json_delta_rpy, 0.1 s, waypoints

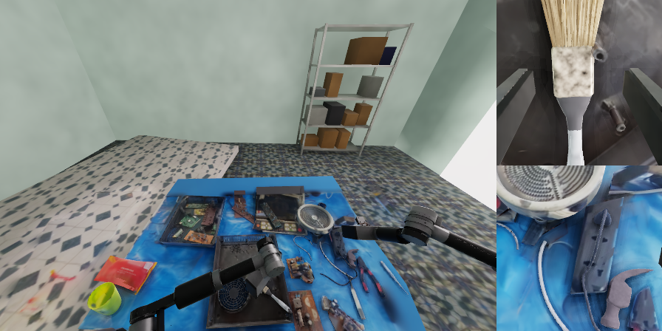R 606 -428 205, 64 0 -77, -1 -100 -1, 82. L 458 -61 54, 5 -5 -100, 75 -65 7, 43. Base. Camera 138 1 820, 85 1 -53, 2 -100 0

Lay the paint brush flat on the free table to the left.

{"right": {"position": {"x": -0.1, "y": -0.1, "z": 0.1}, "rotation": {"roll": -0.2, "pitch": -0.4, "yaw": 0.1}}, "left": {"position": {"x": 0.3, "y": 1.3, "z": -4.8}, "grip": 0.52}, "base": {"forward": -0.1, "left": -0.2, "turn_left": 0.0}}
